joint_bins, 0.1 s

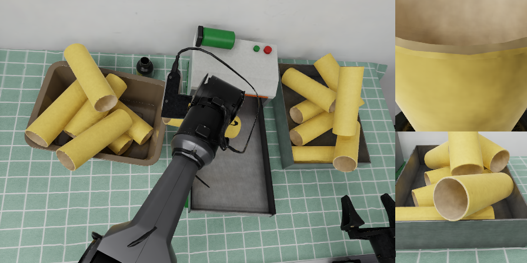R joints -8 -1 3 19 19 -21, 178 -297 145, 96 -4 -28, -4 -100 2, 100. L joints -30 107 -94 -1 65 -108, 373 77 168, 23 -12 -97, 95 -18 25, 53. Camera 156 206 733, 31 -19 -93, -7 -98 17

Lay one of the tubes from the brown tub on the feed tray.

128 128 128 128 128 128 255 126 134 122 122 128 125 108
